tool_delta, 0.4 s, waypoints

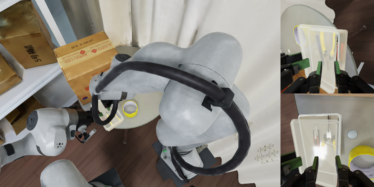R -149 886 400, -26 95 -17, 77 31 56, 40. L -214 889 342, 50 80 35, -64 61 -47, 30. Camera 988, 0 88 47, 100 0 0

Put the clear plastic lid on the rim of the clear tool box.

R524486516506498500499 L486495515501499500501
